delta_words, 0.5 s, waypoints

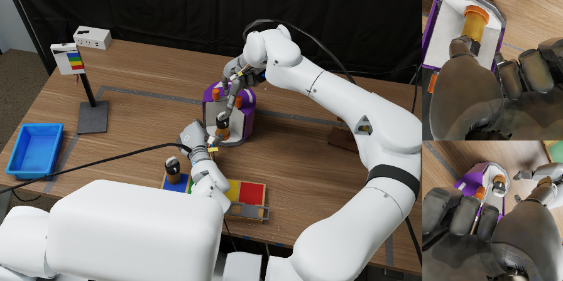R 62 853 745, -6 95 -31, 0 -31 -95, 94, tips -35 -103 244, -33 -217 244, -3 -139 141, 17 -141 135, 35 -148 125. L 0 1002 751, 37 77 52, -81 -1 59, 49, tips -65 136 225, -63 196 226, -30 149 127, -9 151 124, 10 157 116. Camera 1093, 0 81 58, 100 0 0

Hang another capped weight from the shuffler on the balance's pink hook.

R right 0 tipaway 0 open 1t500500500i500500500 L right 38 down 34 away 49 tipaway 0 open 3t500500500i500500500r500500500
